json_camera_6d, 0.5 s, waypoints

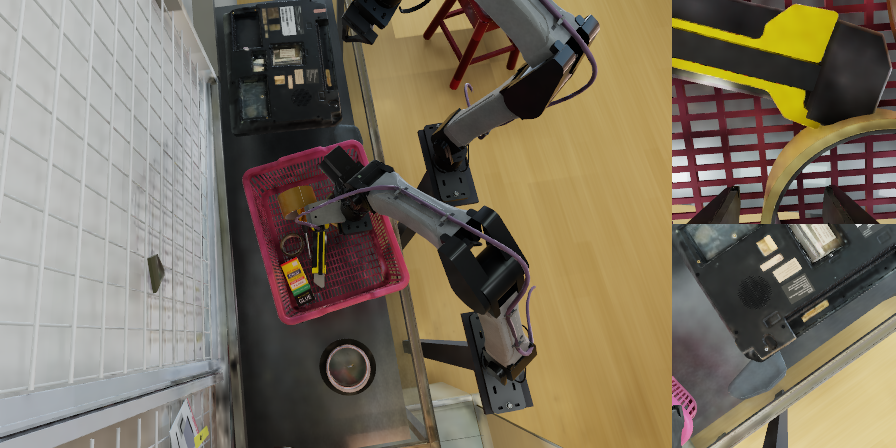R 43 -383 749, -43 3 90, 46 -86 25, 89. L 17 -5 935, -22 31 93, -23 -94 26, 32. Camera 928, 0 -27 -96
{"right": {"position": [0.043, -0.383, 0.749], "rotation": [-0.780, -0.517, -0.353, 0.455, -0.856, 0.246], "gripper": 0.089}, "left": {"position": [0.017, -0.005, 0.935], "rotation": [-0.949, 0.155, -0.273, -0.228, -0.939, 0.259], "gripper": 0.032}}

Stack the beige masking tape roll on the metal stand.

{"right": {"position": [0.043, -0.382, 0.749], "rotation": [-0.781, -0.516, -0.352, 0.454, -0.856, 0.247], "gripper": 0.090}, "left": {"position": [0.020, -0.002, 0.939], "rotation": [-0.951, 0.158, -0.264, -0.228, -0.938, 0.260], "gripper": 0.032}}
